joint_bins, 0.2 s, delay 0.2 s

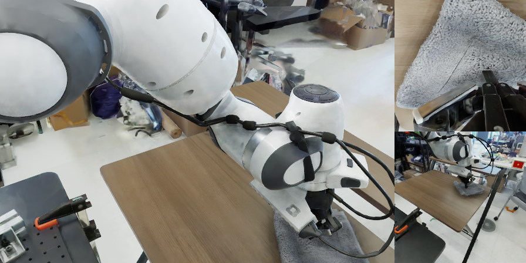R joints -14 61 7 -80 -14 151 1, 748 -102 31, 17 -4 -99, 1 100 -3, 0. Camera 288 -429 625, 41 72 -55, 87 -49 0

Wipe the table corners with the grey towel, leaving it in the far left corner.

127 130 129 133 129 124 125 0
